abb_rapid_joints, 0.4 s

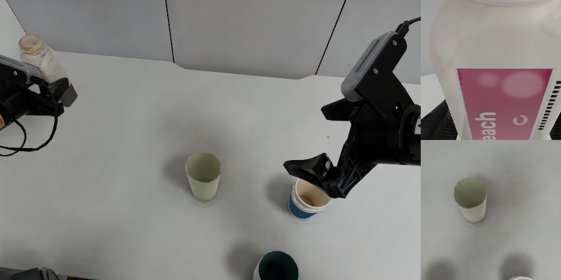R joints 31 67 -63 24 52 -39, 235 -78 332, 35 61 -71, 87 -50 0, 99. L joints 39 94 -39 76 -53 -44, 384 394 220, 90 -24 -36, -26 -96 0, 57. Camera -9 36 717, 50 5 -86, 11 -99 0
T_ROB_R: MoveAbsJ [31.4,66.9,-63.2,23.9,52.2,-38.8], vmax, fine, tool0;
T_ROB_R: g_MoveTo 99.2;
T_ROB_L: MoveAbsJ [39.1,93.6,-39.1,75.8,-52.7,-43.6], vmax, fine, tool0;
T_ROB_L: g_MoveTo 57.2;

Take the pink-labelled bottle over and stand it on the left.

T_ROB_R: g_MoveTo 99.8;
T_ROB_L: MoveAbsJ [42.0,112.1,-42.0,58.6,-54.0,-25.8], vmax, fine, tool0;
T_ROB_L: g_MoveTo 51.5;
